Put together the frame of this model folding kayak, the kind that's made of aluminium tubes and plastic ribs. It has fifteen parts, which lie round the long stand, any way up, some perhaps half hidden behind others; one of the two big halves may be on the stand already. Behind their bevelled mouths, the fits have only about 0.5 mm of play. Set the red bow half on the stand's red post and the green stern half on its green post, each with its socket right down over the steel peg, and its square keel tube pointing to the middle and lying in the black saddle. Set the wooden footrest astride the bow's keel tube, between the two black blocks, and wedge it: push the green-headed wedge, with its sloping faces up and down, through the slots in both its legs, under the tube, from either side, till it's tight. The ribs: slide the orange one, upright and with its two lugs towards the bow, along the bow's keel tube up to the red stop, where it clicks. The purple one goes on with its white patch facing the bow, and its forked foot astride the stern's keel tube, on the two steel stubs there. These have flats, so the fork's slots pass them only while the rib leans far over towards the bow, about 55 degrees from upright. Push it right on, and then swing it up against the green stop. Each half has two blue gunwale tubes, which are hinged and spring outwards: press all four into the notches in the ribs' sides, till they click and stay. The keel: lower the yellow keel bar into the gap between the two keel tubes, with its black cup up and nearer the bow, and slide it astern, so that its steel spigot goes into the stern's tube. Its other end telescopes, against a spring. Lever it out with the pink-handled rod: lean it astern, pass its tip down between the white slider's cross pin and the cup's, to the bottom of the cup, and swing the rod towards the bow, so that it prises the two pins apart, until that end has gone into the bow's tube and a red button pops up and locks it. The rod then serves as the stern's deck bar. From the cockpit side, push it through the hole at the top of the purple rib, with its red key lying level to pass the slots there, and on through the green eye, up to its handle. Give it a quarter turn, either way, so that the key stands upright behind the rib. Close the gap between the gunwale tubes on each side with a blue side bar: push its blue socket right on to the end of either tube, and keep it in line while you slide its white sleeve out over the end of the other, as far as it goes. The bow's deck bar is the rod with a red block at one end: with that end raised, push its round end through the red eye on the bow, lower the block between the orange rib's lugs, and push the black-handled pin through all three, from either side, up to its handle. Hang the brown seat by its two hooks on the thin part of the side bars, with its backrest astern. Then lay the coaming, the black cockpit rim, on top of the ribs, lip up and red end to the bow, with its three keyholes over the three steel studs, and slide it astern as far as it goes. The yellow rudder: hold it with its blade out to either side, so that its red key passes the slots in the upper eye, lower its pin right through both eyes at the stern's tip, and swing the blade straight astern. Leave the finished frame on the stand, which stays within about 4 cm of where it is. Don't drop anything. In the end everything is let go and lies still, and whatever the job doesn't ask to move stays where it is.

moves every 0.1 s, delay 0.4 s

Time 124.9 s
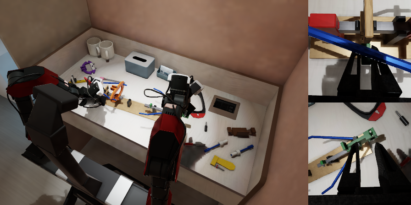C549 R532667399532570564567530433019 L434705441526567570594501465012

R463485513510494499500 L496488487
R474490508506495499500 L499491490
R475491509506495499500 L496493490499501501500
R471489511509496499500 L492494488499501503500
R463488514510494499500 L491492487499501504500
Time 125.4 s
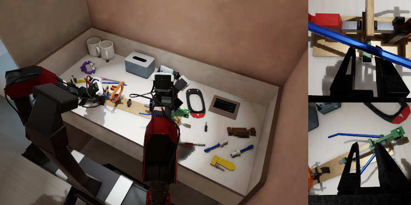C549 R516660405528557577573539444019 L433702439525566570594500466023

R473493509506495499500 L494495490499501503500
R474492509506496499500 L491500491498501505500
R470490511508496499500 L485504490497501508500
R463488514509494499500 L482505489496501509500
R474493509506495499500 L488503492497501506500
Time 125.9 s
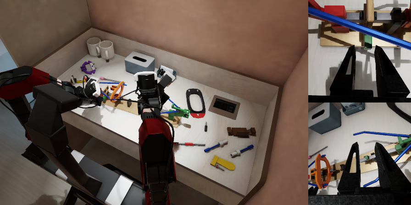C549 R503655410523546586577545455019 L430699435523568570594503466023

R475492509506495499500 L486506492497501508500
R471487512508495499500 L480510490495501512500
R467487513508495499500 L477511489495501513500
R473491510507496499500 L473510488494501515500
R479493508506496499500 L468511486493501518500
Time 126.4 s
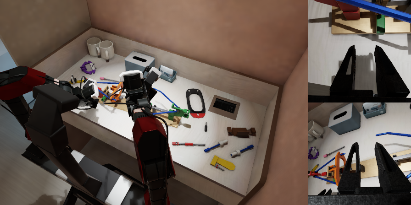C549 R491649414518535592580549466019 L423701432514573566593514465023

R488497504503498500500 L478507490495501512500
R494499502 L478505490495501512500
R497500501 L469506487494501516500
R498499500 L477504490495501512500
L477502490495501513500
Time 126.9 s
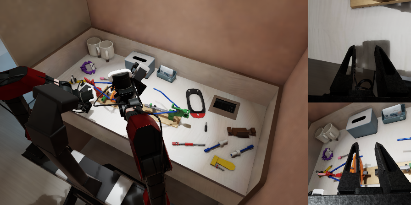C549 R480645418513525596583551476019 L410706427496580560587532464023

L469501487494500517500
L477501490495500512500
L485497495496498507500
L486493497496495506500
L495488503497492501500
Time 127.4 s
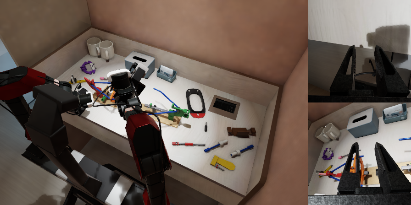C549 R480645418513525596583551476019 L398707422477581553578548460023

L507485510498490495500
L515482517500487490500
L518480521501486488500
L511487514501492492500
L509486515501492492500
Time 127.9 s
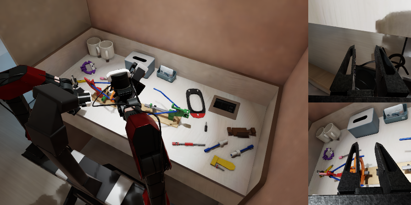C549 R480645418513525596583551476019 L395703423469583547580549465023

L510481519501489490500
L509485516501491492500
L506485516502491492500
L506481519502489491500
L505483517502492492500
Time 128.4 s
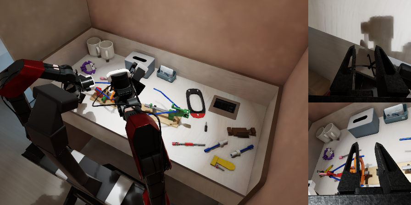C549 R480645418513525596583551476019 L401694433476586545592535483023

L503483517502492492500
L501479521502490490500
L501482518502492492500
L498481518502492492500
L497478520503490491500
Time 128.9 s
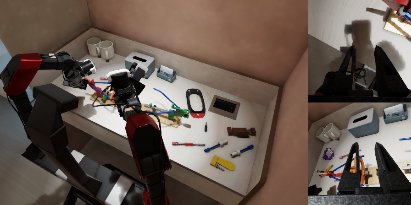C549 R480645418513525596583551476019 L404686441481587546597523498023

L497481519503491492500
L498484520502492493500
L498485526502491493500
L498489521502493494500
L501498523501495497500
